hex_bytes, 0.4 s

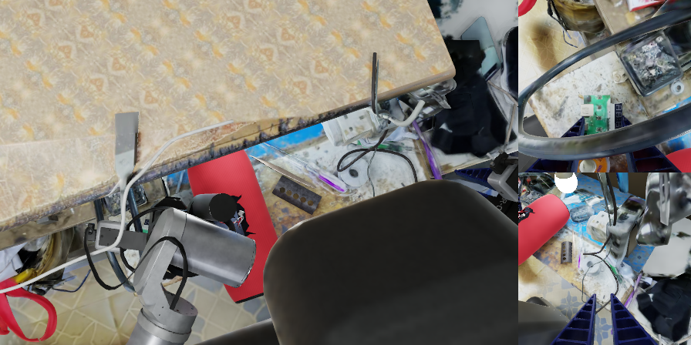R 281 905 136, -63 64 44, 57 1 82, 18. L -169 1061 68, -39 91 12, 10 -9 99, 44. Camera 1107, 0 99 16, 100 0 0

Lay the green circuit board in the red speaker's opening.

800800800800800800D387997D16A372665768BFFF
